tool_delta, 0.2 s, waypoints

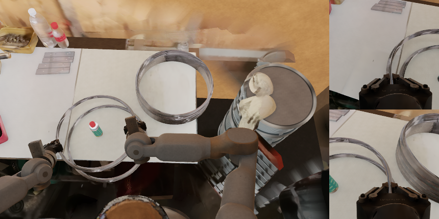R -114 1171 460, -12 77 63, 97 -6 25, 7. L -454 1194 375, -12 76 64, 97 -6 25, 8. Camera 1259, 2 91 40, 100 -2 0

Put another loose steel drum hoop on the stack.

R540537474500503501493 L542536470500503501492
